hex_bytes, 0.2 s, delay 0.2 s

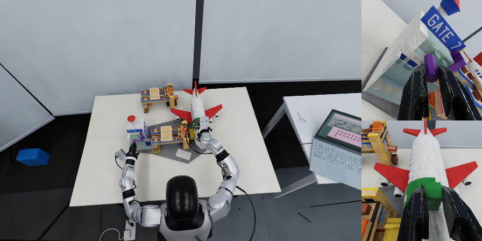R 98 943 572, -8 38 92, 100 1 8, 18. L -299 1010 458, 1 10 100, 71 -71 6, 15. Camera 1153, -2 85 52, 100 2 0

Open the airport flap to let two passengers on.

800800800800800800F408188487F482F7FE968FFF
